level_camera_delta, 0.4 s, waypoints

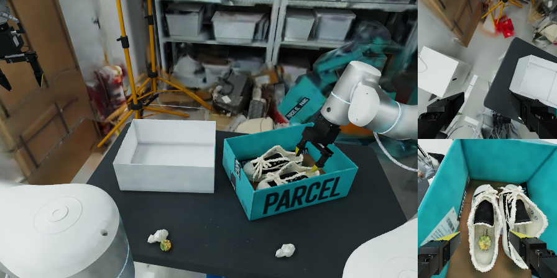R 363 706 742, -32 94 -13, -37 0 93, 84. L -579 405 775, 3 100 1, 96 -3 28, 84. Camera 830, 0 63 78, 100 0 0

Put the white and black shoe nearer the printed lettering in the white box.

R449508482504500491501 L500500500
